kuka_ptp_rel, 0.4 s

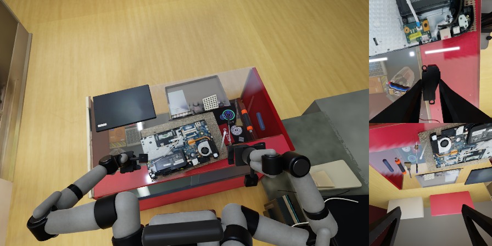R joints 51 84 117 -134 27 -67 -91, 282 -229 361, 58 8 -81, -6 100 5, 89. L joints -23 80 -46 -128 -2 28 -53, 339 242 43, 0 -23 -97, -100 -5 1, 25. Camera -15 -18 1162, 47 -1 -88, -5 -100 -2

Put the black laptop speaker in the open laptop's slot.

L: PTP_REL {A1 -1.42, A2 1.47, A3 0.18, A4 -1.43, A5 1.51, A6 0.31, A7 -0.57}
L: GRIP(18.8)
